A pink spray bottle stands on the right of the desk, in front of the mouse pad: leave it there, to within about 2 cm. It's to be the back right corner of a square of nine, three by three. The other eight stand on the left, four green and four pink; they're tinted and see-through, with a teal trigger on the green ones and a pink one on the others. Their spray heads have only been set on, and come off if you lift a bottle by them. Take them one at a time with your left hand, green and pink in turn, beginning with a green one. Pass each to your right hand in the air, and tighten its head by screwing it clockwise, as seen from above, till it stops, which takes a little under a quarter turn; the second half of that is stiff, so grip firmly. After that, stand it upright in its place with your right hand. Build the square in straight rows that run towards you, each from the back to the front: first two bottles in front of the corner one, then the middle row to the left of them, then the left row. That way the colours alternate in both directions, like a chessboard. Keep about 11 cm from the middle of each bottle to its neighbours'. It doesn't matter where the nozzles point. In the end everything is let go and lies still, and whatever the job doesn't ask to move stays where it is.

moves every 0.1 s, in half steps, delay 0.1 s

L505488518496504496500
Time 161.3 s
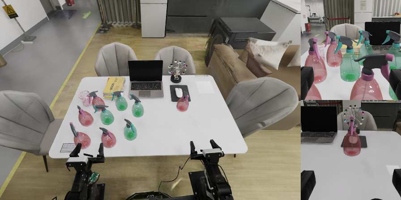C549 R567673329493514599600498508090 L425668322498500600600507502090

L512476535492508494500
L516458551492508492500
L517440557497508488500
L521438567495510488500
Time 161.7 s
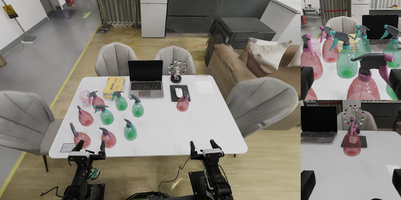C549 R567673329493514599600498508090 L427666328502509600600505498090

L527442573493512488500
L534452580490514490500
L540458582492518494500
L533466564496516496500
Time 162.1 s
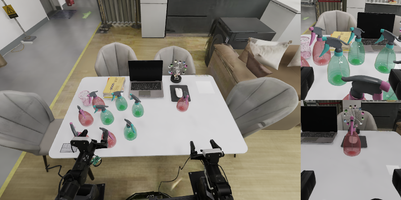C549 R567673329493514599600498508090 L431661340507518598600499493090

L537472562496518496500
L541476568492518498500
L541478568492516496500
L543480568494516496500
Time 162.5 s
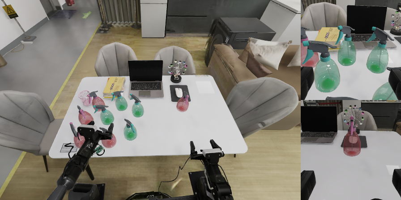C549 R567673329493514599600498508090 L437661351516526595599499484090

L549484570492518496500
L551484570494518496500
L553486570494518498500
L553490568494516496500
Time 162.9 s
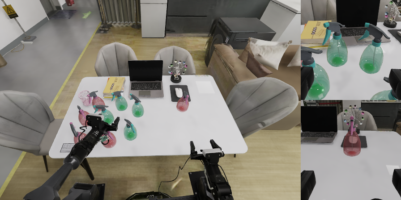C549 R567673329493514599600498508090 L444664362525534591597497474090

L551488566494514496500
L551490566494514496500
L553490566494514496500
L551488562496514496500
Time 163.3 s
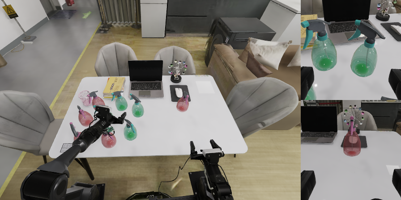C549 R567673329493514599600498508090 L452668374533541585594495466090

L549490560496514498500
L549492560498514500500
L545492558498514500500
L542498554500516504500
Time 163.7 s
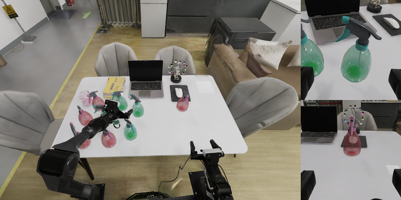C549 R567673329493514599600498508090 L461674384541547578590493457090

L534498546502516506500
L528492539504514506500
L521482533506510506500
L511474527510508506500
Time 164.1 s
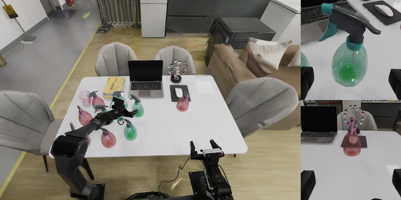C549 R567673329493514599600498508090 L467683390549553569583494445090

L505470520512506507500
L499466516512504505500
L493460518512500505500
L491456518514498505500
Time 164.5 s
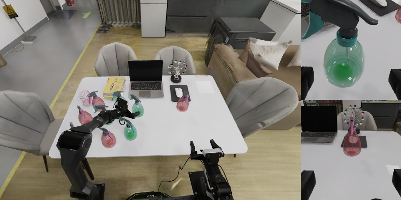C549 R567673329493514599600498508090 L470688391554556563578495438090

L491454520514498505500
L489454520514498505500
L489452522514496505500
L485446521514492501500
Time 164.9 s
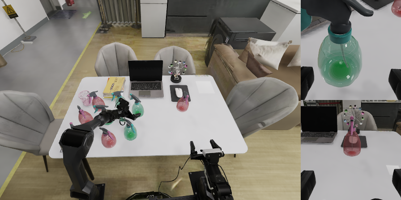C549 R567674329493514599600498508090 L472691391556558559574498433090

L483440521514490499500
L483438519514488499500
L481436521516486499500
L481436521516486499500
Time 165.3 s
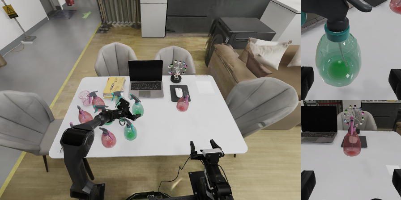C549 R567674329493514599600498508090 L472691391556559558573498432090

L481436521514486499500
L483440519514488499500
L487452513510490498500
L492474508506494498500
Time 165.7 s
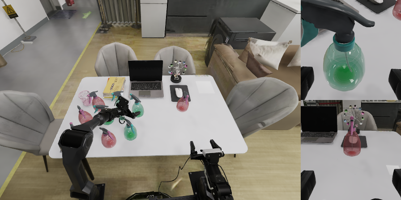C549 R567674329493514599600498508090 L470685393554555564576501435090

L494490504
hold
hold
hold
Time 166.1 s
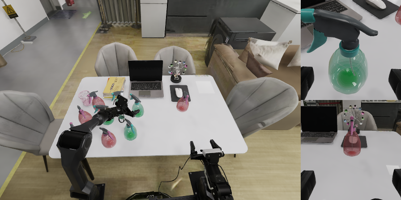C549 R567674329493514599600498508090 L469684394553554565577501436090

hold
L511522519504500500500
L520542537506502496500
L522548539506502496500
L528552535
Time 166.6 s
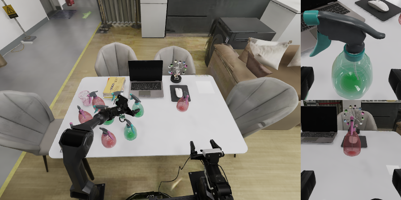C549 R567674329493514599600498508090 L470687398553551568578502438090

L539548532504504494500
L539540526504506496500
L535532520504506496500
L530516509502508494500
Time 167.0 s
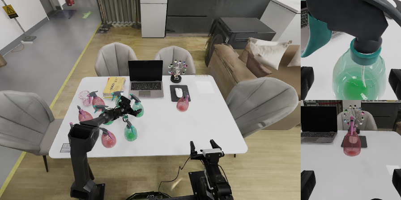C549 R567674329493514599600498508090 L473695404552550569579502438090

L526506503502508496500
L522500497502508496500
L522498495502508496500
L522498495502508496500
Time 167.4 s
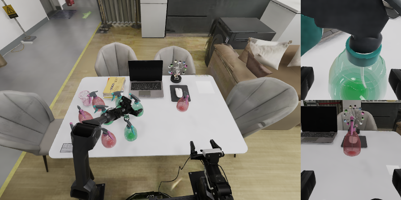C549 R567674329493514599600498508090 L473696405552550569579502439090

L522498495502508496500
L520496495502508496500
L514496495502506496500
L508496498502502498460
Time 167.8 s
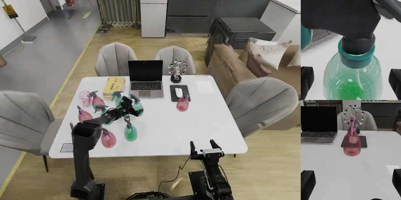C549 R567674329493514599600498508090 L475696404555549568577502436090

L504498498500502498460
L500500500500500500472
L500500500498500500477
L500500500500500500477
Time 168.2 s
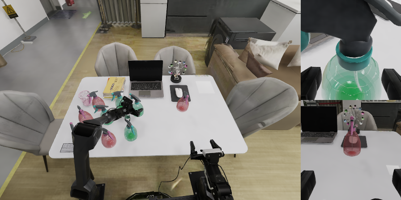C549 R567674329493514599600498508090 L476696404555548568577502436072

L500500500500500500477
L500482500
L498464498
R487480517500492496500 L513436485500504500490
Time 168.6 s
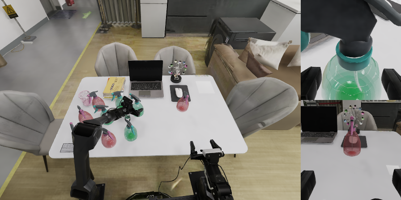C549 R567674329493514599600498508090 L476695404556549567576501435072

R474462533502484490500 L523408471504508500490
R468454543505482488500 L536410458506512500490
R468446545511482486500 L544426448508516500490
R474442539513486487500 L538452454506514500490
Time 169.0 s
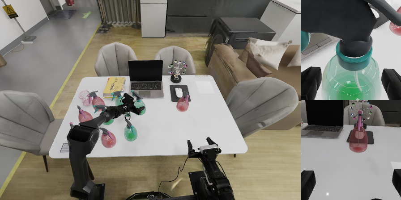C549 R563675333485520597599496516090 L482682399561546564571502430072

R470440539515484487500 L536466448504514502490
R464442538513480487500 L539470442504514502490
R460446538513480489500 L539470442504514502490
R452450536512476491500 L541470438506514500490
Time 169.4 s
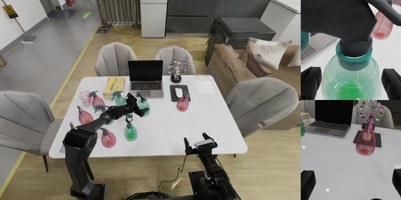C549 R558674338478523595596488525090 L490675390568544558563505423072

R445454532512472493500 L541472438506516500490
R443454529512470493500 L539476440506516500490
R437456525512466495500 L539478438508516500490
R431460521510464496500 L539482434508516500490
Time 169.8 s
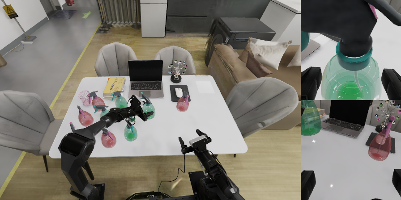C549 R550675340465525590590483539090 L498670379575542552554507416071

R441462517510468498500 L533488443506514502490
R441464515508470498500 L533490441506514500490
R439468515506470498500 L533494437506516498490
R449466518506474498500 L527500445506514500490
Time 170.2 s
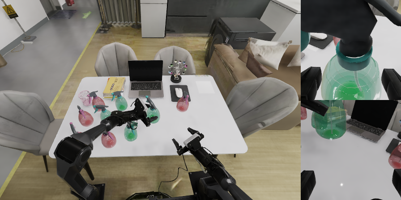C549 R540676340450528582581481556090 L504667369580539545544512411071

R447468516508472498500 L525508443504514498490
R449468514508474500500 L521512445502514498490
R453468514508476500500 L521516445502514498490
R467466517508484502500 L514514465502508498490
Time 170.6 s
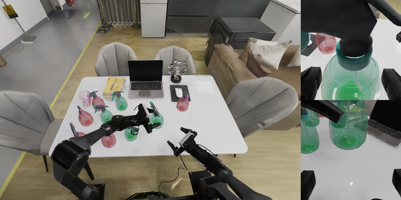C549 R532677339438531572570481569090 L509667359585537537534515407071

R473464517508486502500 L509514470500506498490
R475466519508488502500 L507516474500504498490
R477466519508490502500 L507516474498504498490
R479464519510492504500 L507516478498504498490
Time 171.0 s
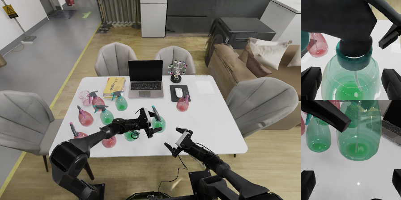C549 R527678339432533565563481575090 L511668353587536533529517406071

R483464521510494504500 L505514482498504498490
R485464521510494504500 L505514482
R485464521510496504500 L505514482498502498490
R485464521510496502500 L505514482496502498490
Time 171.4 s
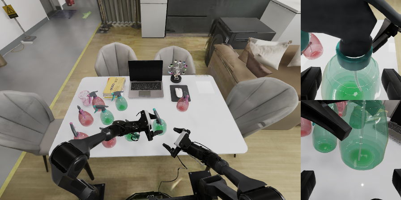C549 R525679338428533561559482579090 L512668350588535531526518405071

R487464521510496502500 L503514486496502500490
R493464524510500504500 L502514492
R495464524510502504500 L500512496
R497462524510504504500 L500512498
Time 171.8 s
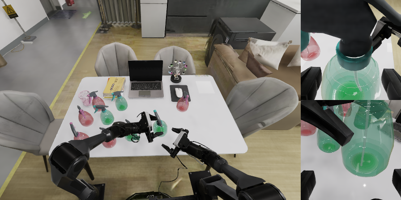C549 R523679338427534559556482581090 L512669349589535530524518405071

R499462526510504504500 L498512498
R501462526510504504500 L498512498
R501462526510504504500 L498512498
R501470520508504504500 L500510500
